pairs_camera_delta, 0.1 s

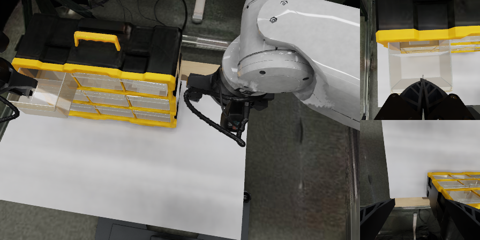R 77 -43 540, -12 20 97, -99 -14 -9, 79. L -333 -61 587, 5 18 98, 99 15 -8, 1. Camera 844, 0 -38 -93

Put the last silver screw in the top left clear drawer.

R: position x=+0 y=+0 z=+0 grip=+1 | L: position x=-6 y=+0 z=+0 rotation rx=+0.0 ry=-1.9 rz=-2.6 grip=-1
